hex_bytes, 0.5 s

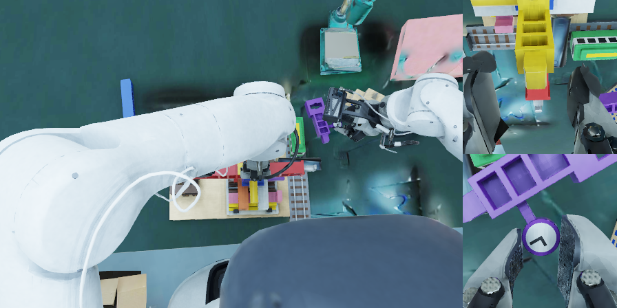R 257 905 316, -48 86 15, 27 -2 96, 23. L 47 798 200, 2 100 2, -3 -2 100, 42. Camera 1050, 0 97 26, 100 0 0

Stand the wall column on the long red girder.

53F7217118AE8016A3FFF800800800800800800A71
